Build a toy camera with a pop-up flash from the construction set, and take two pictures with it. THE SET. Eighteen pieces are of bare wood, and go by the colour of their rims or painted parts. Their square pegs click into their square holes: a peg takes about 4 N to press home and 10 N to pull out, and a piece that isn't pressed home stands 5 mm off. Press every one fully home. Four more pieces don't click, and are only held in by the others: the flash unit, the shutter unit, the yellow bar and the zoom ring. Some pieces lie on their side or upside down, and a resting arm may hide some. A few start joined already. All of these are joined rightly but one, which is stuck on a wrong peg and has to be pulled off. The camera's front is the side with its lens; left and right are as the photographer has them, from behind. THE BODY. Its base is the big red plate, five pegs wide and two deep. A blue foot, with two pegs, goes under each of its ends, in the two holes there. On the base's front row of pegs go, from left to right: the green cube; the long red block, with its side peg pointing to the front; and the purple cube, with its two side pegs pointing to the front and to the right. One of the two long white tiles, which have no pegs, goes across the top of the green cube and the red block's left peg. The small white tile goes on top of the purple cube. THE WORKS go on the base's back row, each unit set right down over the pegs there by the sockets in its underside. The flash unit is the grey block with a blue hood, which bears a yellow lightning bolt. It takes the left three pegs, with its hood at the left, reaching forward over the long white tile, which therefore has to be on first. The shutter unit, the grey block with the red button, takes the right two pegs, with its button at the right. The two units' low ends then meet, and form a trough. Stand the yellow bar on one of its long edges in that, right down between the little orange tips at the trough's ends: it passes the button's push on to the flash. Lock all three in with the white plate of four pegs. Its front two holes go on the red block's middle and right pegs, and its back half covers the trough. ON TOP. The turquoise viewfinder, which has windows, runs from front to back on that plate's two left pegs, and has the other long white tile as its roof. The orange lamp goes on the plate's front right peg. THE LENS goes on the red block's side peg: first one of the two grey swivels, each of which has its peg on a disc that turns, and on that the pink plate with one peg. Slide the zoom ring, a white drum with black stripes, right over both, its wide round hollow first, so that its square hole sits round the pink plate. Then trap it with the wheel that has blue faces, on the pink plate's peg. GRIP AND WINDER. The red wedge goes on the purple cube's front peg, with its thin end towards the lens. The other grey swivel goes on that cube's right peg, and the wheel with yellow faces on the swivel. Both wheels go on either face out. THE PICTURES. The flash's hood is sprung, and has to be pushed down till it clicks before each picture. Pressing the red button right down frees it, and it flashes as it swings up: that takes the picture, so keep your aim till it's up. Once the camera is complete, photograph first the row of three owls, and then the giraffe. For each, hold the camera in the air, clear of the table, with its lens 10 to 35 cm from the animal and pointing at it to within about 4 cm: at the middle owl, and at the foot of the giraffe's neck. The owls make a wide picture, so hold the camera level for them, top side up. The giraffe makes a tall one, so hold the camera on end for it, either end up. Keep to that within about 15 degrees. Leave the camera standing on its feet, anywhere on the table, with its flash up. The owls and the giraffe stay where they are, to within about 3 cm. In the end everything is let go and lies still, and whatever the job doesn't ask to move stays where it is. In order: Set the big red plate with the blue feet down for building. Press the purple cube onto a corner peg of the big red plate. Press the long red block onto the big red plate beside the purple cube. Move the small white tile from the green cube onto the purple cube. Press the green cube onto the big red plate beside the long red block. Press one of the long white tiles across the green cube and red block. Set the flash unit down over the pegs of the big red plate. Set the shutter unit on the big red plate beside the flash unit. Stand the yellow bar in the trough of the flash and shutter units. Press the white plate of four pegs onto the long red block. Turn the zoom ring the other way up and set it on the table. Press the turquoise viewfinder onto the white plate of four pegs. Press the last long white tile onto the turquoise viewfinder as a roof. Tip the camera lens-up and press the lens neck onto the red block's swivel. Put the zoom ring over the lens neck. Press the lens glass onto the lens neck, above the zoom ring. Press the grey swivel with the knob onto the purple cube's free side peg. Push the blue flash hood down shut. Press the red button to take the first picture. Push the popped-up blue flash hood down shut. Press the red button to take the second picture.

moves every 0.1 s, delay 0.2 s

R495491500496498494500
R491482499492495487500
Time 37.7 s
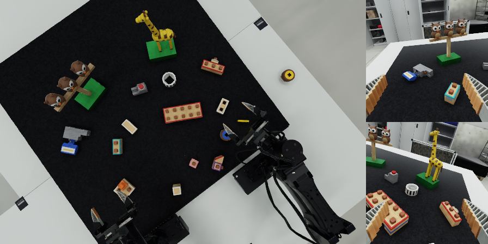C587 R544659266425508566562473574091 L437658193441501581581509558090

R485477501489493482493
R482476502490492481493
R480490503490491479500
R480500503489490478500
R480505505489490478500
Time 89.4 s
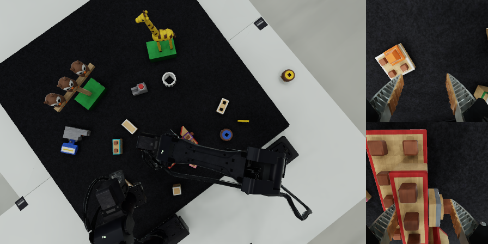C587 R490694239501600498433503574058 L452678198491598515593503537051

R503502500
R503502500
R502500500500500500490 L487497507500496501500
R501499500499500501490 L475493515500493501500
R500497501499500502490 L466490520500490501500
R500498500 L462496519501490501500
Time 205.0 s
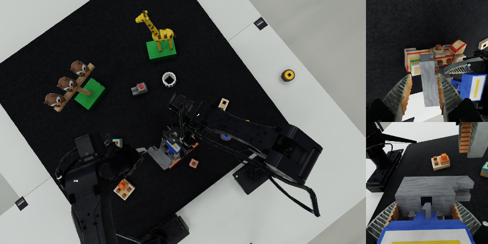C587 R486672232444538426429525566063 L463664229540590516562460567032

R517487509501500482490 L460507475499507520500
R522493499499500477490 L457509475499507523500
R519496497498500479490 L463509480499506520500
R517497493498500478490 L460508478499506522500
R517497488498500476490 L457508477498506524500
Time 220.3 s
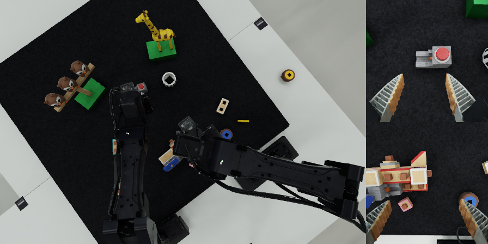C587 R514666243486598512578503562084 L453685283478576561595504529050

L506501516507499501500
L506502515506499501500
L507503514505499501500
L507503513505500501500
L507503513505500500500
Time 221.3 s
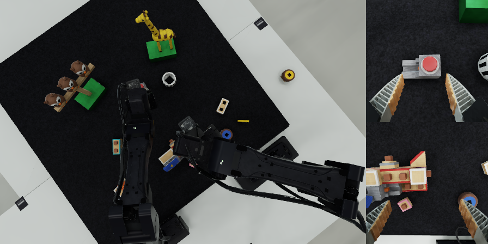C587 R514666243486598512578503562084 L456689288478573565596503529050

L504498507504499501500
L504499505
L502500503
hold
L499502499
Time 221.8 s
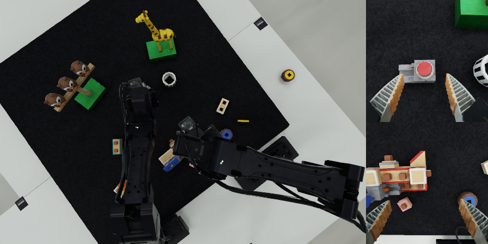C587 R514666243487598512578503562084 L458688290478571567596503529050

L500503499
L500503498
L500503498
L500503498
L500502498
L500502498
L500502498
L499509502
L498513505
L498516507
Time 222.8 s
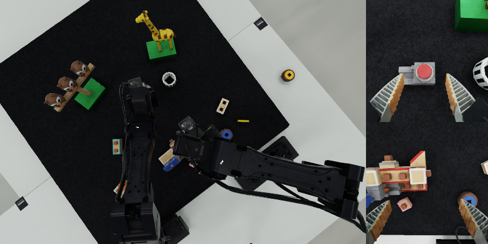C587 R514666243487598512578503562084 L457688291477570568595503530050

L497511509
L497500511503501500500
L497494513505501500500
L498492514505501500500
L498495514504501500500
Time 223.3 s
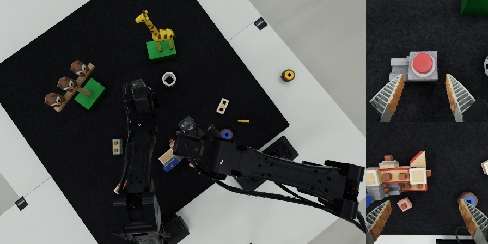C587 R514666243487598512578503562084 L457697291477573565595504530050

L498498513503501500500
L498497510503501500500
L498496508
L499496506
L499496505
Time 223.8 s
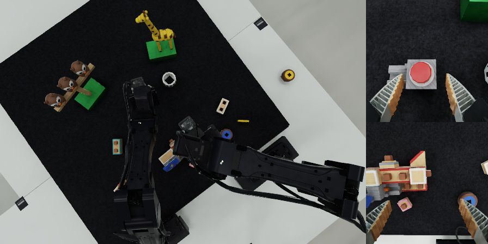C587 R514666243487598512578503562084 L457697293477571566595503530050

L499496505
L499496505
L499496505
L498496504
L498497502
L498497501
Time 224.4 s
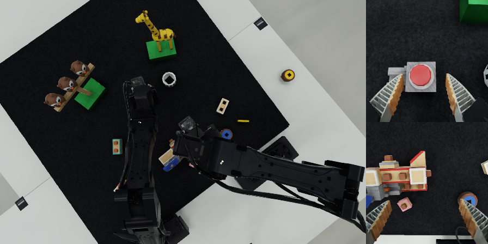C587 R514666243487598512578503562084 L457697294477571567595503530050

L498498500
L499498500
L500498501
L500498501
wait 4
R509500510499495499500 L500499500500500500460
R520500522499490497500 L500500500500500500460
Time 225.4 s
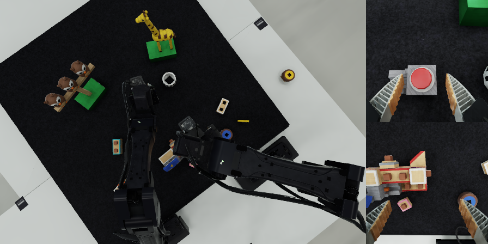C587 R514666243487598512578503562084 L457697295477570568596503529050

R527501528498487496500 L500500500500500500478
R533508525497482495460 L500500499500500500480
R536516519496479494460 L500500500500500500480
R537521516496478493464 L500500499500500500480
R536522513496477495484 L500493499
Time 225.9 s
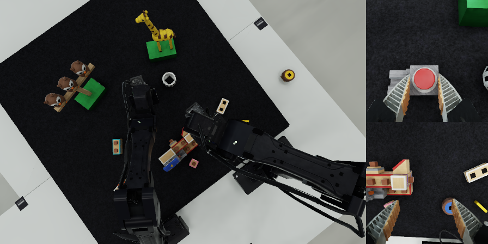C587 R521665254486598511574503567055 L457697295478570568596503529030

R536523512496476497492 L500486499
R535522511496476499500 L500480499
R533523509496475501500 L513475494499498498490
R532524506497475503500 L525469489498496497490
R531525504497475503500 L534465485498494496490
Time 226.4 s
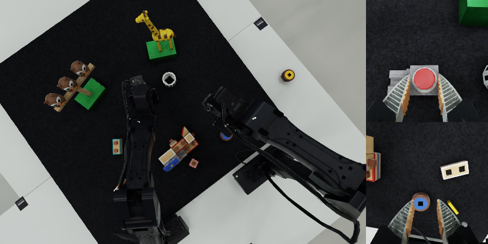C587 R537671263490599505560502580029 L457696294478571566596503529030

R531525501498475504500 L541462481498493496490
R529525500498475506500 L542463478499491496490
R529526497498475506500 L537468476498490496490
R526526494500475507500 L532473471497488497490
R524527492501475508500 L530478467496488498490
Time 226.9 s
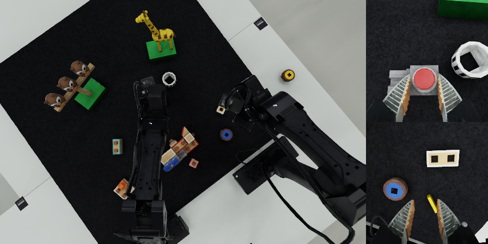C587 R553679267487599500541505591029 L471690289479575562595500532030

R523527490501476509500 L529480465496488499490
R519527490502478509500 L528480462497488499490
R514527489503479509500 L527482459497488500490
R511527488503480508500 L524483458497488501490
R506525490503484507500 L523482457498487502490
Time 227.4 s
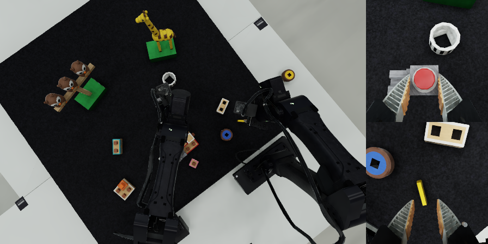C587 R565688266480598498521506597029 L485684280476579557592499540030

R501523491502487506500 L521482456498487502490
R498522491501489506500 L519482455499487503490
R497517492500492505500 L516481454500488504490
R497513492498495504500 L514481452500488505490
R496509492497496503500 L512481452501488505490
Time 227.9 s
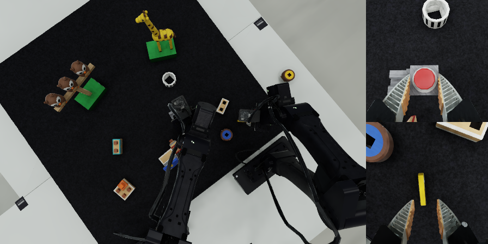C587 R568695264475597500507501600029 L498680268471580552588500548030

R497508490496497502500 L510480451502488506490
R497508489496498502500 L508480449503488507490
R497508489495498502500 L505481451503489507490
R497507490496499502500 L502482450505489508490
R498504493497499501500 L499483451506489508490
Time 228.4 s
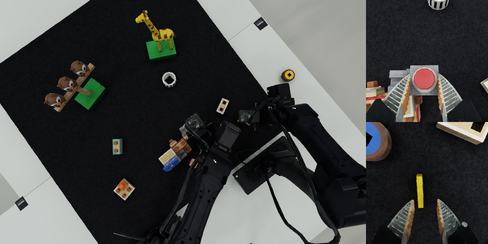C587 R568697265474597501504500600029 L509676253465579551583501555030

R499501496 L495486462505491507490
L492492469505492507490
L490499473505493507490
L488499477504494507490
L490495483503496505490
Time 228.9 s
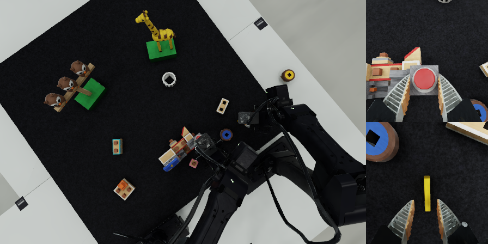C587 R568698263473596498503503600029 L514674241459575552579501561030

L490489490503497504490
L489488492503498504490
L489489492502498505490
L491496490502498505490
L494503490501499504490
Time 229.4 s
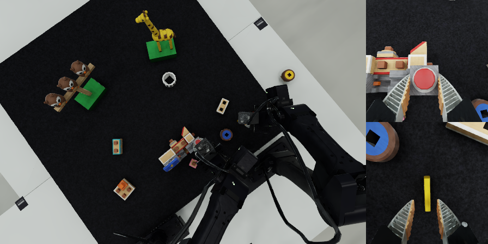C587 R568698263473596498503503600029 L513676238456573552577501563030

L497510490500500503490
L499510493
L501508497
L501507499
L501509499
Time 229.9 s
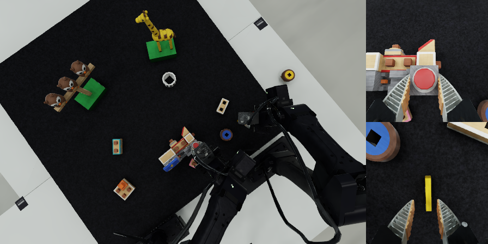C587 R568698262473596497503504600029 L512678235454572552577503564030

L500511498
L500511498
L500509498
L500508498
L500507498
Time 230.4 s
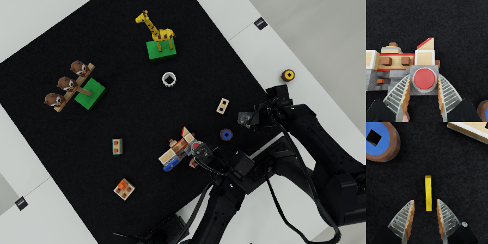C587 R568698262473596497503504600029 L512679235455571553577501564030

L499507498499500503490
L499507497499500503490
L499507497499500503490
L499507497498500503490
L499506499
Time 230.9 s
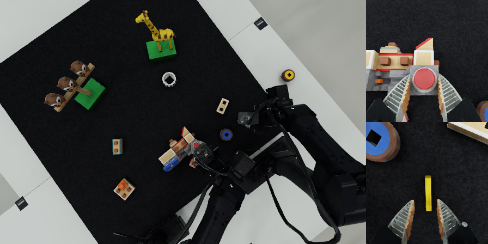C587 R568698262473596497503504600029 L512679235455571554577500564030

L499504499
hold
hold
hold
hold
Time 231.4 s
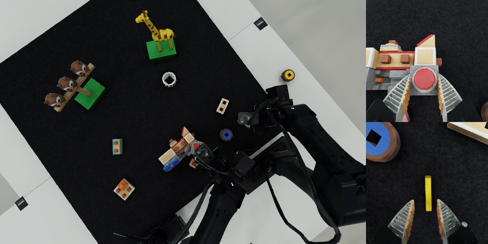C587 R568698262473596497503504600029 L512681235453571553576503564030

hold
hold
L501498502
L501498502
L501499501
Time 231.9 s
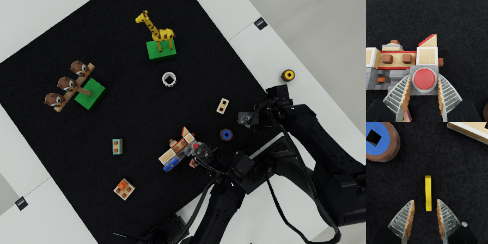C587 R568698262473596497503504600029 L512681234452571552576504564030

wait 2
R500504502 L501502501501501498490
R500507502 L501504502502502497490
R500510503 L501506502503502496490
R500511503 L500507501503502496490
R499511503 L499506502502502496490
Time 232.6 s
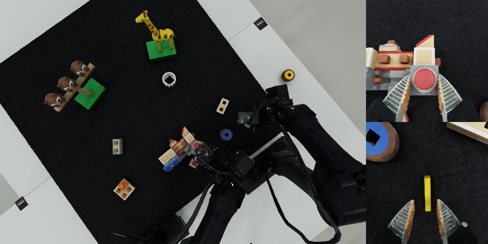C587 R568699263473596498503503600029 L512682235453571553577502564030

R498511503 L499504503502502496490
R498509503 L499502502501502497490
R499506503 L499500501501502497490
R499504503 L499498501501501497490
R499503502 L498498500
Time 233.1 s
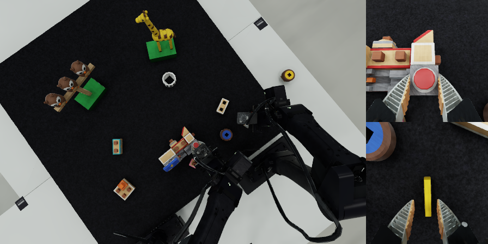C587 R568702263473596497503504600029 L512685235455570555578500563030

R500503501 L498497500
R500503500 L498497499
R500503500 L498497499
R500502500 L499498500
hold
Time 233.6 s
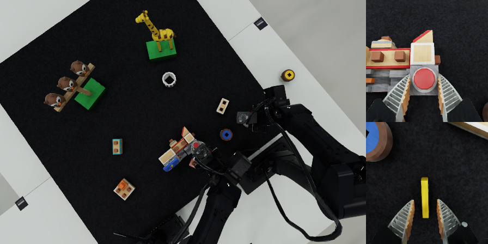C587 R568702263473596498503503600029 L512685235456570556578499563030

hold
hold
hold
hold
hold
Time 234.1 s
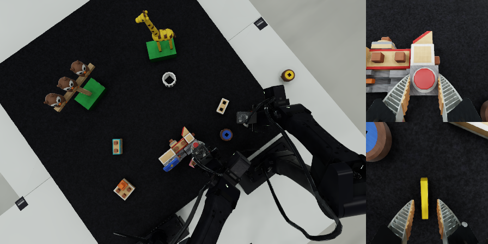C587 R568703264473596498503503600029 L512685235457571556578497562030

R500500500500500500471 L499501500
R500500500500500500471 L498502501499499501490
R500500500500500500491 L498501501
R500500500500500500494 L498501501
R500500500500500500494
R500500500500500500494
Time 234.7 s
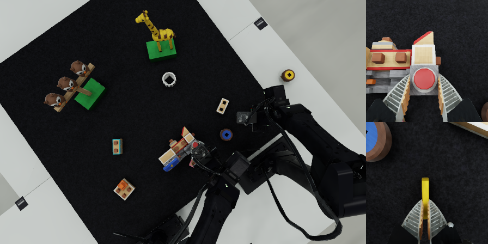C587 R568703263473596498503503600007 L512685235457571556578498563030

R500496500
R500493500
R500490500
R500487500
R499485502
R499484504 L501501501
R499486504 L501502501
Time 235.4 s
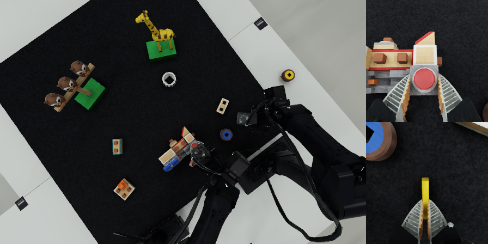C587 R568702262473596497503504600007 L511685235457571556578498563030

R499489504 L500503500
R499491504 L500502500
R499492504
R499492505
R499493506
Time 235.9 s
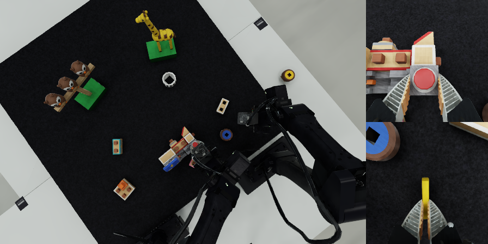C587 R568700262473596496503505600007 L512685235457571555578499563030

R499494505
R499497502
hold
hold
hold
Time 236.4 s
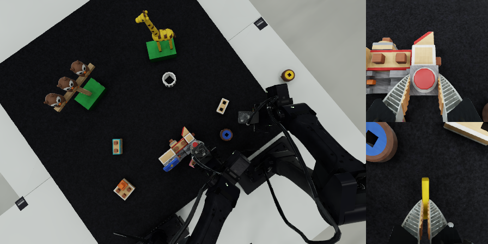C587 R568698263473596498503503600007 L512685235457571555578499563030

hold
L500502500
L499504500499500501490
L499506499
L499506499498500501490
L499504500
L499502500
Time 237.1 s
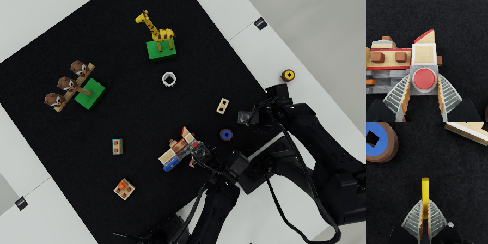C587 R567698263473596498503503600007 L511686235456571555578500563030

L500504500500500500490
L500506500501500499490
L500509500502500498490
L500508500
L499507499
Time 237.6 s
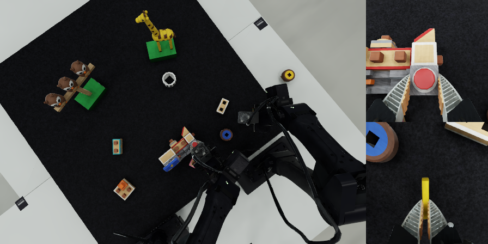C587 R567698263473596498503503600007 L511687235456571554578500563030

L499505500
L499504499
L499505499
L499503499
L500502499
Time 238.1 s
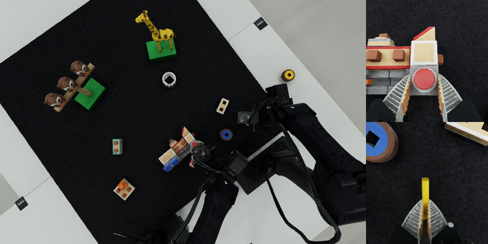C587 R567698263473596498503503600007 L511688235456571555578499563030

hold
L499501499
L499501498
L499501499
L499501499
L499501499
L499501499
L500501499
L499501499
L500500499500500501521
L500499500500500501521
L501498501500500501517
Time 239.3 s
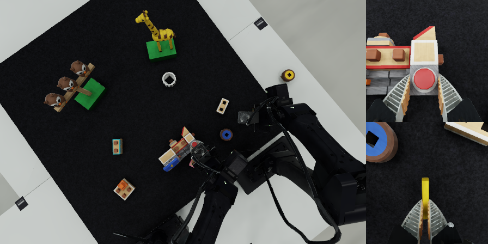C587 R567698263473596498503503600007 L511689235457571556578498563032

L502496502
L506483496
L510470490
L516456490503500498500
L522444492507500495500
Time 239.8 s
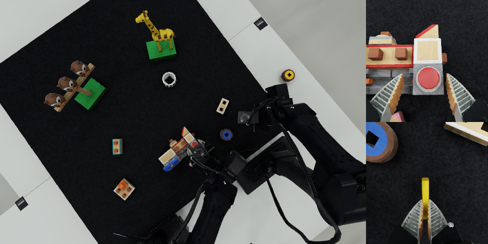C587 R567698263473596498503503600007 L510689234455571554577501563050

L524439493509500493500
L519440491508500493533
L515443489507499494533
L513443488506499494517
L508442487505500495500
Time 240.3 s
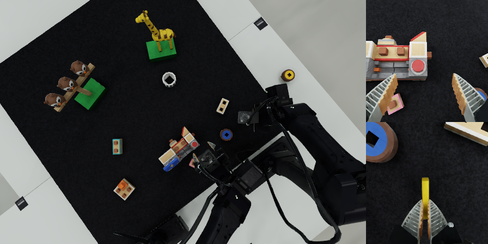C587 R567698263473596498503503600007 L518674231460571558578492562074

L503441485505500495500
L499441484504500496500
R487483506500495500494 L487438485500502498500
R474466511500490500494 L475435486497503501500
R465459511500488500494 L463445488493505504500
